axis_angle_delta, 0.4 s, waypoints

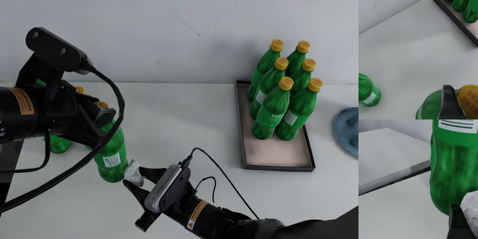R 240 43 167, 57 80 -19, 81 -58 0, 27. L 265 82 357, 53 -47 -71, -63 -77 3, 28. Camera 2 -8 721, 56 -6 -83, -4 -100 5

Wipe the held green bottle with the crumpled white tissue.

right position: 0.0 -0.1 -0.2; rotation: -0.85 0.53 -0.01 0.8; gripper: 2.1
left rotation: -0.94 0.20 0.29 0.5; gripper: 0.0
